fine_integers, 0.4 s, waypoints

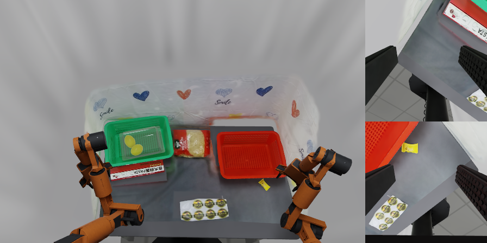R 381 -408 228, 0 -2 -100, -70 -71 2, 73. L 378 397 223, -7 2 -100, 66 -75 -6, 72. Camera 49 54 1330, 50 -1 -87, 1 -100 2
38129,-40843,22811,28839,-11873,145,7260,37846,39709,22321,-28999,-10869,944,7233

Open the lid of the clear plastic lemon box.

39696,-35507,21959,29153,-12985,-365,6732,39279,38908,21987,-28599,-12379,685,6451
